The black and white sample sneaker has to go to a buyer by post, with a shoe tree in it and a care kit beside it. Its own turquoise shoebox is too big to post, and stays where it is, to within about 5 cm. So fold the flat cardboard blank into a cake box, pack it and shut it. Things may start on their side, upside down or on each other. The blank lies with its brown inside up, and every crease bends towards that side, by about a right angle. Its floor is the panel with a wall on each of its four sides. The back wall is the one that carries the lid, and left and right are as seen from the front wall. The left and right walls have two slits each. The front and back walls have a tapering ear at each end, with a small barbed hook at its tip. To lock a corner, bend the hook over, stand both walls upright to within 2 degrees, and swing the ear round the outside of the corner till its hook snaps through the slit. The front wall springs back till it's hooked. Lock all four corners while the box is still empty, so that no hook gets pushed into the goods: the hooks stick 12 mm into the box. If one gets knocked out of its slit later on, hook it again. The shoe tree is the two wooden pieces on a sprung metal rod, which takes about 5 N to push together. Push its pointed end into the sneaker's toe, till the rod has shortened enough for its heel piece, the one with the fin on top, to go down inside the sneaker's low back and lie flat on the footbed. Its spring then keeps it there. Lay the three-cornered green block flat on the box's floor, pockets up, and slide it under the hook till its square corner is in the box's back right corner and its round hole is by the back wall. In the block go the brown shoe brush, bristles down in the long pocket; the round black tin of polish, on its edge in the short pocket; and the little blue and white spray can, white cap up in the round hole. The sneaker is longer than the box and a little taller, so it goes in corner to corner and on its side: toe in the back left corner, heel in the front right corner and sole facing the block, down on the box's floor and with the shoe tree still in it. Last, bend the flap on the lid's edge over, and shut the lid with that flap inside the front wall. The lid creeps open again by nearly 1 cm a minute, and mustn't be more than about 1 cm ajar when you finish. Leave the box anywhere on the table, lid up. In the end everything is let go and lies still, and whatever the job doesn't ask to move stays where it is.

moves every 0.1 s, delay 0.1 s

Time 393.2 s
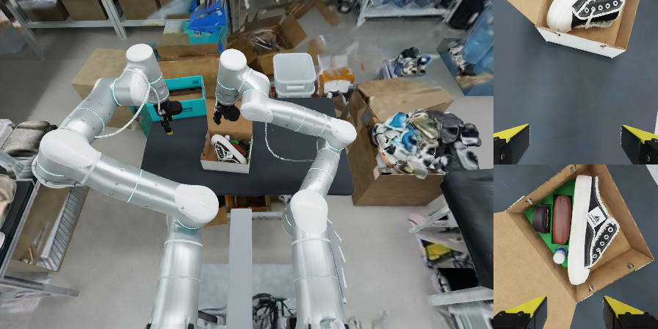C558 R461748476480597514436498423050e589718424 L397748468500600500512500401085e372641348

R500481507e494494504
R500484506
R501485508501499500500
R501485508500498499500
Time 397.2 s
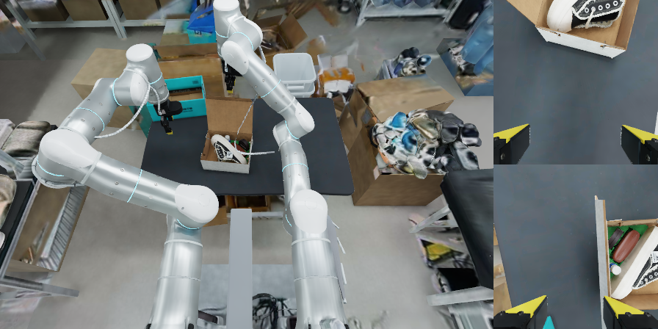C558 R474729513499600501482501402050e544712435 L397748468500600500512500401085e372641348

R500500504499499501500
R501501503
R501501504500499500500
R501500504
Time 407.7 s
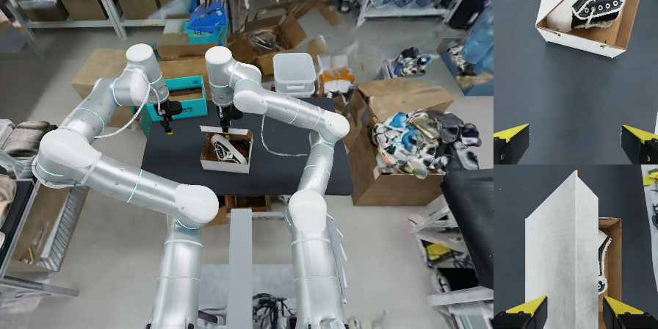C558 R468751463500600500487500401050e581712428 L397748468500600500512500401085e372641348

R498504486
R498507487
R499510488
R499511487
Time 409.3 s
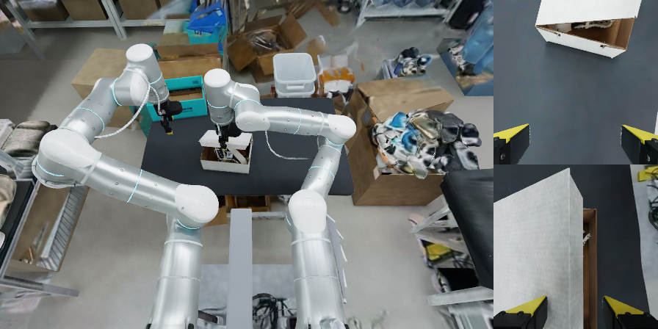C558 R466764448499600500487500401050e588712425 L397748468500600500512500401085e372641348

R501515492
R501516492
R501517493
R501517494
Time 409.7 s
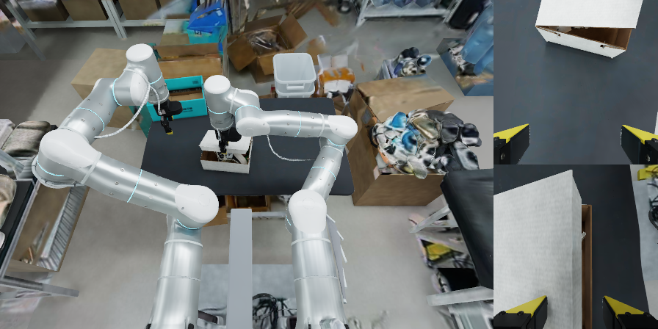C558 R466769445499600500487500401050e590712424 L397748468500600500512500401085e372641348

R501517494
R502517494
R502512496
R502512497
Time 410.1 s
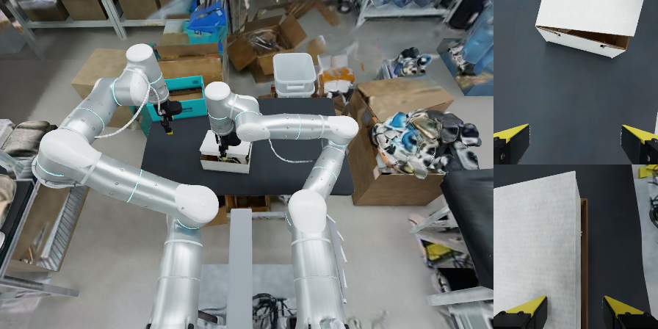C558 R465774443499600500488500401050e591712424 L397748468500600500512500401085e372641348

R501514497
R502517496
R502518496
R502518497
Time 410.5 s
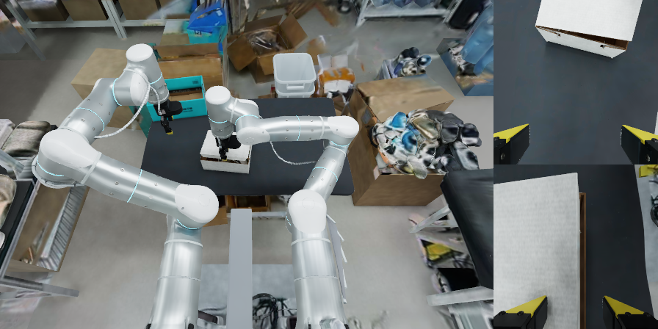C558 R465779442499600500488500401050e592712423 L397748468500600500512500401085e372641348

R502518497
R502514498
R503512499
R502512499
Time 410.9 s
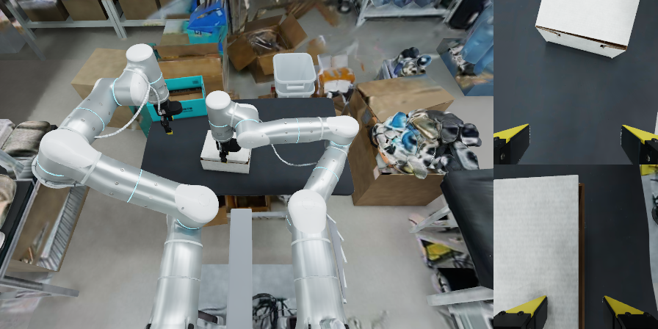C558 R465785442499600500488500401050e592711423 L397748468500600500512500401085e372641348

R502510499
R503507500
R502504500
R502503500
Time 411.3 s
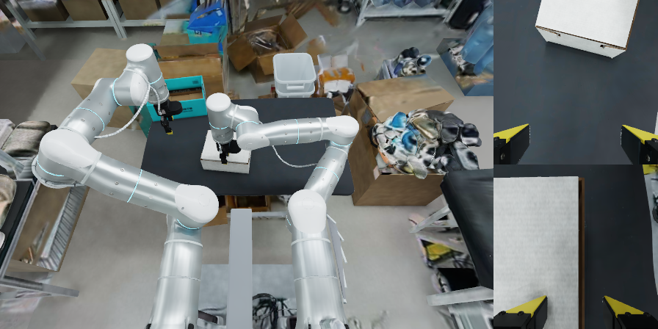C558 R465787441499600500488500401050e593711423 L397748468500600500512500401085e372641348

R502496500
R503490500
R502484501
R499481502
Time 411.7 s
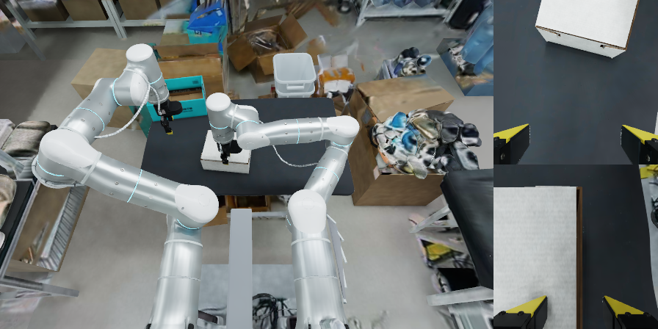C558 R467786441501600499488499401050e593711423 L397748468500600500512500401085e372641348

R498480503
R498481503
R497484503
R501486503501501501536
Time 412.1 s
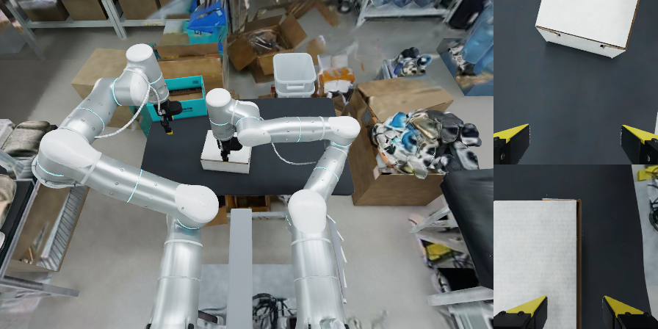C558 R467780441501600499488499401050e593711422 L397748468500600500512500401085e372641348

R505486503500501501536
R507484503500500501522
R507483503501500501505
R506483503
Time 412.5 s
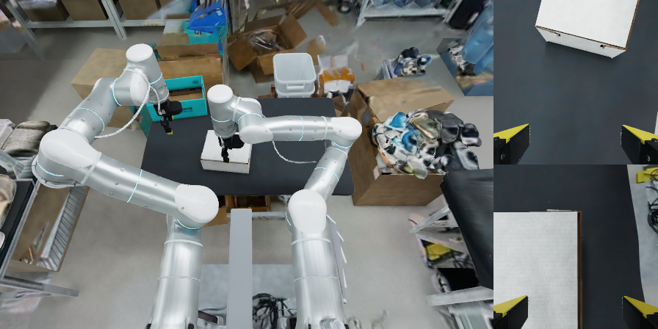C558 R470776441501600499487499401085e594712422 L397748468500600500512500401085e372641348

R507484502
R507484502
R506486502
R505487502
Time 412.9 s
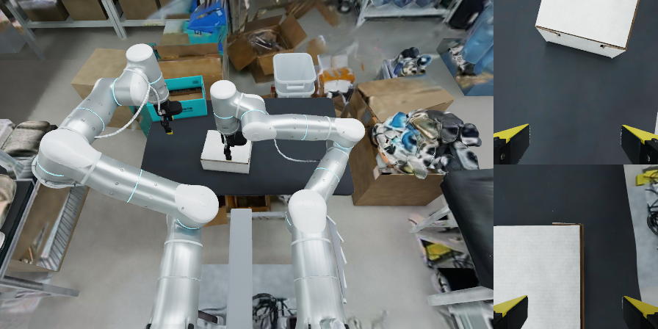C558 R473771441501600499487500401085e596712421 L397748468500600500512500401085e372641348

R507487501
R508485502
R509484502
R508485502
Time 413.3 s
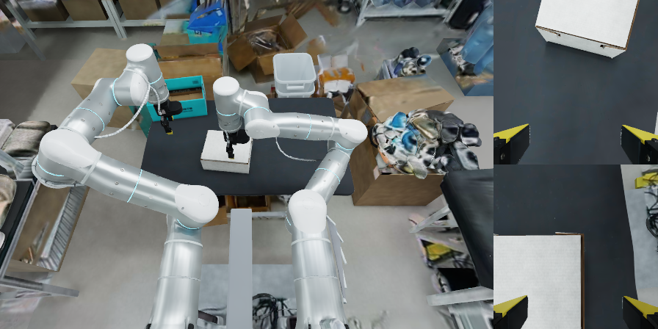C558 R477767441501600499487500401085e598712419 L397748468500600500512500401085e372641348

R509485502
R509485502
R507486503
R503491503
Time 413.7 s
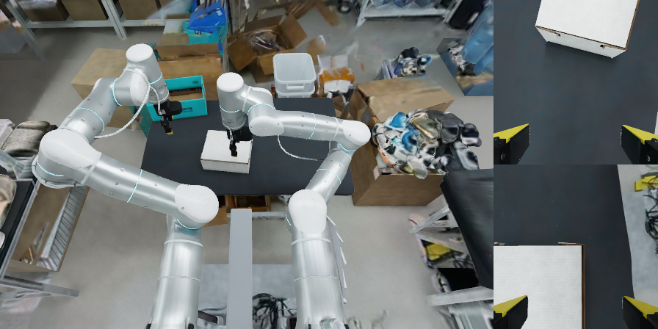C558 R480763441501600499487500401085e600712418 L397748468500600500512500401085e372641348

R501495502e503496499
R500497502e502496499
R500497502
R499497502
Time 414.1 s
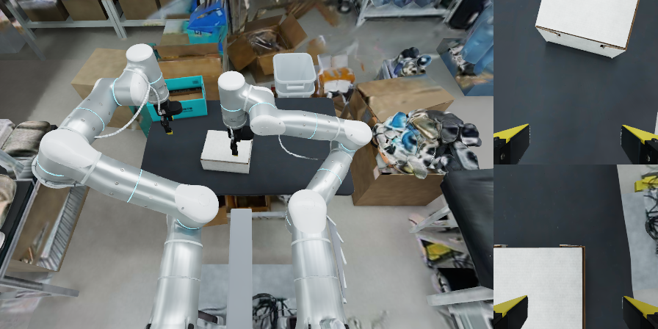C558 R481761441501600500487500401085e601711417 L397748468500600500512500401085e372641348

R499498502
R500499501
R500499501
hold
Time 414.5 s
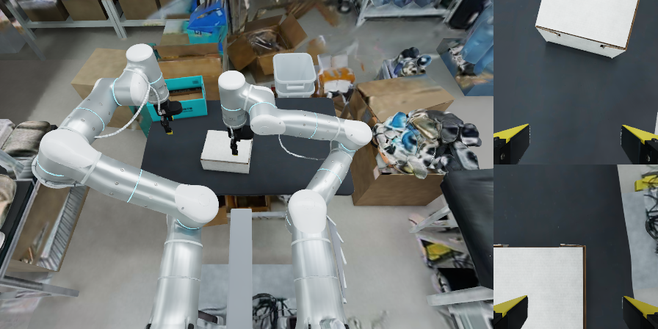C558 R481761442500600500487500401085e601711417 L397748468500600500512500401085e372641348

hold
hold
hold
hold
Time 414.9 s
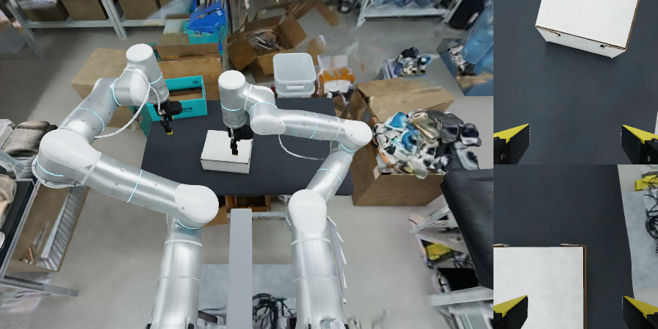C558 R481760442500600500487500401085e601711417 L397748468500600500512500401085e372641348

hold
hold
hold
hold
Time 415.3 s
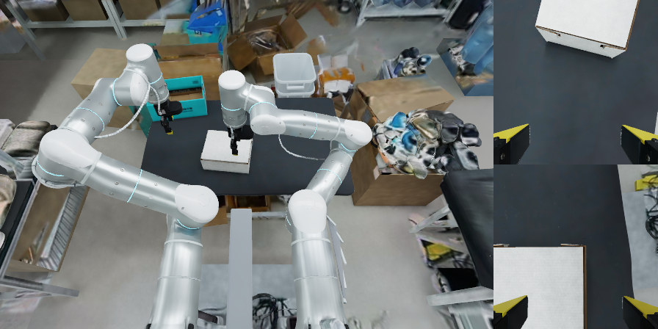C558 R481760442500600500487500401085e601711417 L397748468500600500512500401085e372641348

hold
hold
hold
hold
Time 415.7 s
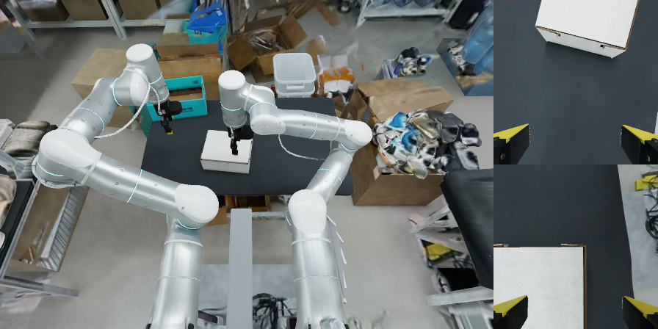C558 R481760442500600500487500401085e601711417 L397748468500600500512500401085e372641348

done
